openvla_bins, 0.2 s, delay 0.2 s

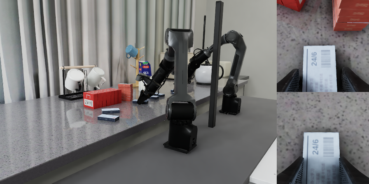R 251 -9 1490, -38 71 59, 76 -11 64, 35. L 14 44 1174, -59 75 30, 29 -15 94, 52. Camera 261, 1 -98 -17

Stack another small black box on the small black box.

108 118 93 128 113 125 62 113 115 96 122 144 115 152
